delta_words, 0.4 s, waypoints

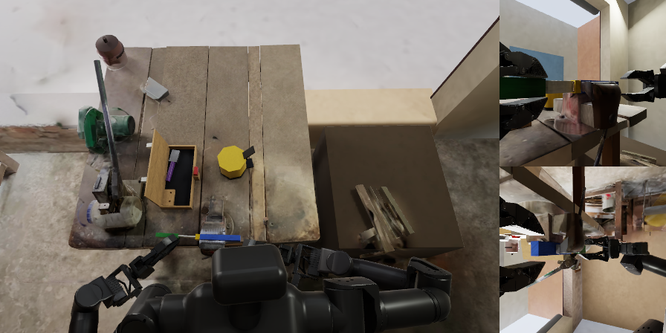R -16 1116 200, -96 1 28, 0 -100 1, 43. L -268 1118 217, 73 -1 68, 1 100 0, 32. Camera 1265, 0 91 41, 100 0 0

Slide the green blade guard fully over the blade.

R right 0 tipaway 0 open 1 L right 13 near 1 tipaway 0 close 11
